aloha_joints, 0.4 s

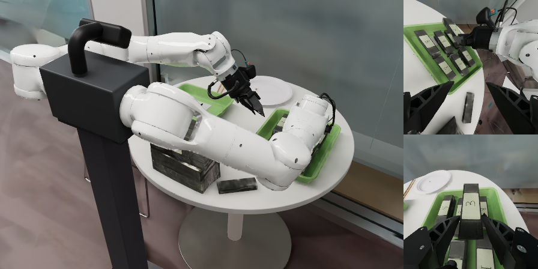R joints -48 -34 42 -70 77 34 -4, 623 -374 115, 73 13 -67, 3 -99 -16, 41. L joints 11 -85 -8 -74 -131 44 36, 451 -237 222, 14 -60 -79, -60 -68 42, 65. Camera -537 -608 922, 69 41 -60, 50 -86 -1
[0.196, -1.487, -0.133, -1.287, -2.282, 0.771, 0.632, 0.90, -0.835, -0.594, 0.729, -1.224, 1.351, 0.585, -0.062, 0.57]

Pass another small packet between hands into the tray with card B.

[0.140, -1.691, 0.037, -1.220, -2.380, 0.775, 0.824, 0.92, -0.769, -0.688, 0.712, -1.105, 1.189, 0.642, -0.118, 0.37]
